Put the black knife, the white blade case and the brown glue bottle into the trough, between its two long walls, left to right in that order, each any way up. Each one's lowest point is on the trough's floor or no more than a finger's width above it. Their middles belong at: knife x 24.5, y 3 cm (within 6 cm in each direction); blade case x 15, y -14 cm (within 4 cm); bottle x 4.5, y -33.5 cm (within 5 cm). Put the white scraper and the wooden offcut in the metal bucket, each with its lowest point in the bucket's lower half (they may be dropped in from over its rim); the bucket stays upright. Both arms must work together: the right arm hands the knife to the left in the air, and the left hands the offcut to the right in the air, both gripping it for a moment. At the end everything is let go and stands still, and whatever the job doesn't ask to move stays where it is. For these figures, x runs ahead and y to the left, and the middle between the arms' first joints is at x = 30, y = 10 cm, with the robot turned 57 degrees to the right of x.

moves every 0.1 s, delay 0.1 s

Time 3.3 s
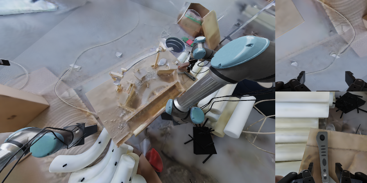C572 R660679372534588467431500428052 L352587304491587549401500483088

R504522494
R504522494
R504522495
R504522495
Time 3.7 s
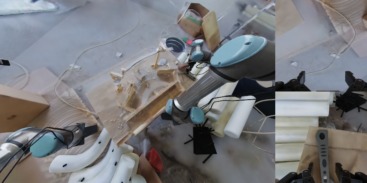C572 R661684370534588468431500428052 L352587304491587549401500483088

R504522495
R504519495
R504516496
R503512496
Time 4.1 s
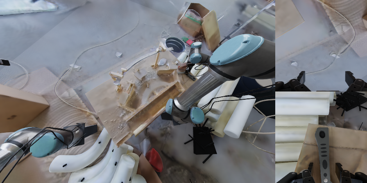C572 R661689370534588468431500428052 L352587304491587549401500483088

R502509497
R501506498500500500460
R501504498500500500460
R501502498500500500460
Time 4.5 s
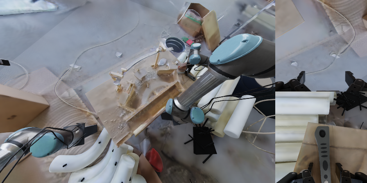C572 R662691369534588468431500428052 L352587304491587549401500483088

R501501498
R501501498500500500461
R500500499500500500472
R500489499500500500472
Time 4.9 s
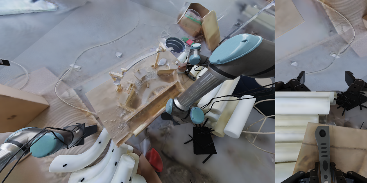C572 R662691369534588468431500428028 L352587304491587549401500483088

R500477499500500500472
R500458499
R500442501
R495433496500502500490
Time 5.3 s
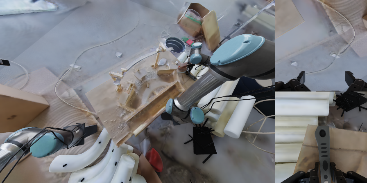C572 R662687369534588467431500428028 L352587304491587549401500483088

R490430491500505500490
R484440486500508500490
R479451483500510500490
R482467486500508500490
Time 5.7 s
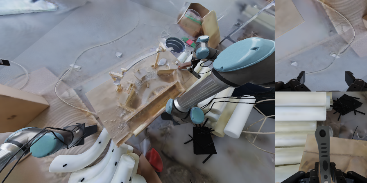C572 R660672367533588466429500430028 L352587304491587549401500483088

R487480490500506500490
R492488495501503500490
R496494498
R498496500
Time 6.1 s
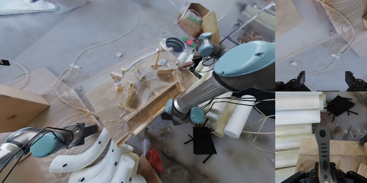C572 R657666364531588464425499434028 L352587304491587549401500483088

R499498500
hold
hold
hold
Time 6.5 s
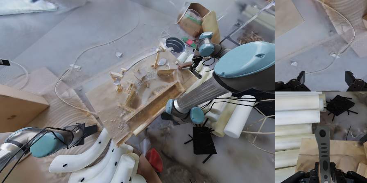C572 R656665364531588465425500434028 L352587304491587549401500483088

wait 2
R498499500
R491497498501502500490
R481494496502505500490
R468490493504508501490
R455486489506511501490
R442483484508515502490
